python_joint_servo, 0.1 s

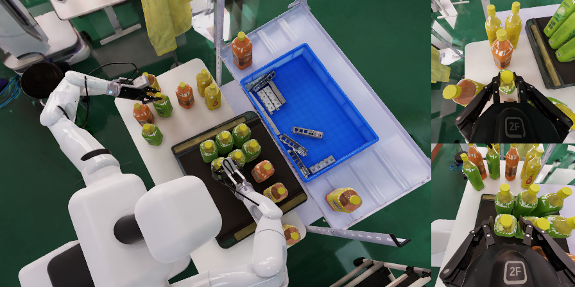R joints 119 -82 -148 70 -157 34 153, 369 133 249, -6 70 -71, 100 8 0, 65. L joints -158 -29 136 -45 52 65 0, 258 596 202, 69 -10 -72, -14 -99 0, 31. Camera 235 -75 1446, 13 24 -96, 89 -46 0
right.servo_j([2.071, -1.426, -2.584, 1.223, -2.738, 0.593, 2.672])
right.gripper.move(0.065)
left.servo_j([-2.764, -0.506, 2.375, -0.781, 0.915, 1.132, -0.005])
left.gripper.move(0.031)

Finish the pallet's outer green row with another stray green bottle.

right.servo_j([2.149, -1.375, -2.609, 1.279, -2.744, 0.612, 2.687])
right.gripper.move(0.066)
left.servo_j([-2.667, -0.488, 2.285, -0.839, 0.900, 1.151, -0.041])
left.gripper.move(0.000)
